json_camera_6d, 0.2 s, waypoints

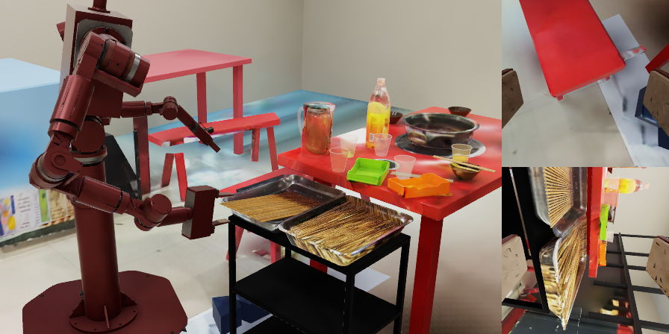R -72 120 1714, 72 -6 69, 13 -97 -22, 74. L -162 -93 2551, 61 61 51, 36 36 -86, 74. Base. Camera 851, 0 -94 -34
{"right": {"position": [-0.072, 0.120, 1.714], "rotation": [-0.682, -0.248, 0.688, 0.127, -0.967, -0.223], "gripper": 0.074}, "left": {"position": [-0.162, -0.093, 2.551], "rotation": [0.703, -0.711, 0.001, 0.364, 0.359, -0.860], "gripper": 0.074}, "base": [0.000, 0.000, 0.000]}

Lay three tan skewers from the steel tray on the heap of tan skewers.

{"right": {"position": [-0.072, 0.120, 1.714], "rotation": [-0.684, -0.247, 0.686, 0.125, -0.967, -0.224], "gripper": 0.074}, "left": {"position": [-0.162, -0.093, 2.551], "rotation": [0.703, -0.711, 0.002, 0.365, 0.358, -0.860], "gripper": 0.074}, "base": [0.007, -0.006, 0.016]}
